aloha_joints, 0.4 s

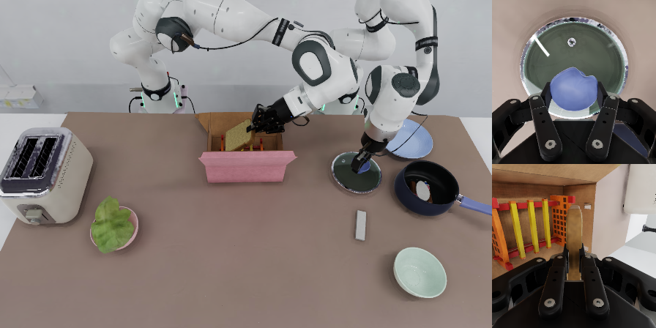R joints 40 41 28 -65 -40 58 60, 397 -4 167, 2 -75 -66, 3 -66 75, 14. L joints -11 -9 2 -142 0 133 129, 454 361 65, 0 0 -100, -70 72 0, 61. Camera 1052 -32 900, -58 1 -81, 0 100 2
[-0.197, -0.149, 0.029, -2.478, 0.001, 2.317, 2.258, 0.70, 0.692, 0.715, 0.483, -1.141, -0.695, 1.017, 1.053, 0.16]

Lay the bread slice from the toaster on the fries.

[-0.198, -0.149, 0.029, -2.478, 0.001, 2.317, 2.257, 0.24, 0.706, 0.760, 0.470, -1.128, -0.713, 1.034, 1.073, 0.16]
